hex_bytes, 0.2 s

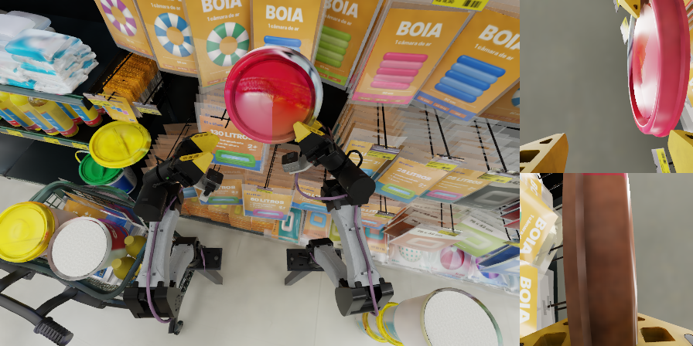R 95 417 355, -73 -61 32, -9 -37 -92, 21. L -94 440 305, 82 -56 16, 7 38 92, 63. Camera 1838, 2 87 49, 100 -2 0

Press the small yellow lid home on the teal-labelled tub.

800800800800800800FFF8008087FF8008008004ED
